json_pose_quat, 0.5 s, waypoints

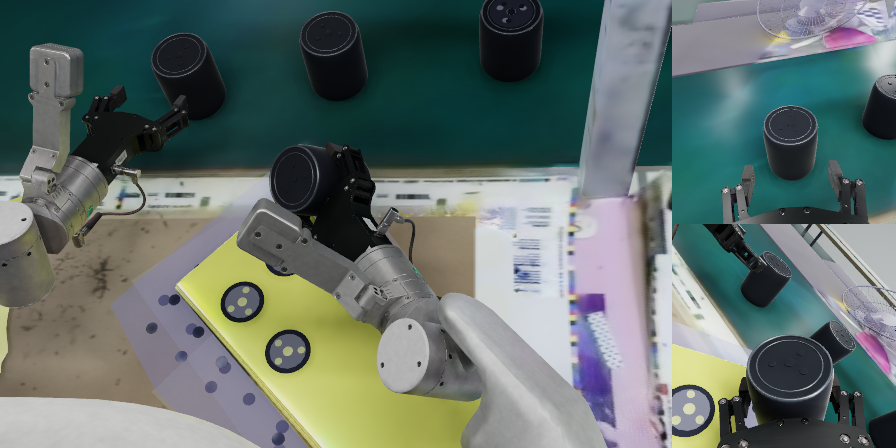R 444 -36 88, 83 49 -27, 54 -57 62, 70. L 554 163 93, 92 -22 -34, -23 -97 0, 70. Camera -19 -197 832, 48 16 -86, 6 -99 -15
{"right": {"position": [0.444, -0.036, 0.088], "rotation": [0.050, 0.648, 0.462, 0.604], "gripper": 0.070}, "left": {"position": [0.554, 0.163, 0.093], "rotation": [0.067, 0.812, -0.096, 0.571], "gripper": 0.070}}

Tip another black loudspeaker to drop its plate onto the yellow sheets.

{"right": {"position": [0.487, -0.071, 0.092], "rotation": [0.008, 0.709, 0.362, 0.606], "gripper": 0.030}, "left": {"gripper": 0.071}}
